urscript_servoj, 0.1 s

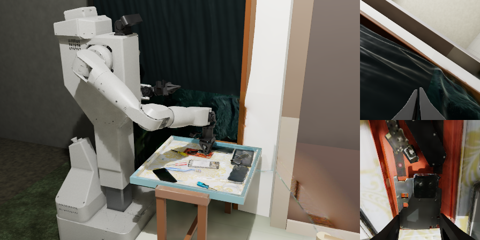R joints -61 -15 90 78 31 16 77, 536 101 30, 0 -2 -100, 12 99 -2, 45. L joints -57 2 9 -148 -50 -10 -10, 303 261 344, 97 0 26, 22 -52 -83, 3. Camera 1020 -1649 877, -33 88 -34, 94 35 0
servoj([-1.0584, -0.2634, 1.5771, 1.3590, 0.5432, 0.2810, 1.3451]) # right
rq_move(128) # right
servoj([-0.9951, 0.0399, 0.1599, -2.5835, -0.8760, -0.1662, -0.1772]) # left
rq_move(247) # left

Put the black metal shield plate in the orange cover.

servoj([-1.0577, -0.2631, 1.5787, 1.3549, 0.5487, 0.2852, 1.3345]) # right
rq_move(140) # right
